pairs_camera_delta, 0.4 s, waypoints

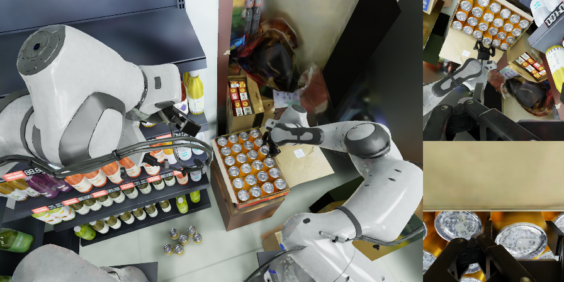R 299 59 1265, -26 60 76, 29 80 -53, 64. L -67 -54 567, 36 14 92, -73 -57 37, 89. Camera 410, 0 -55 -84

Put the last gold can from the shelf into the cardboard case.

R: position x=-1 y=-2 z=+3 rotation rx=+0.3 ry=+0.1 rz=-0.7 grip=+10 | L: rotation rx=+0.0 ry=+0.0 rz=+0.0
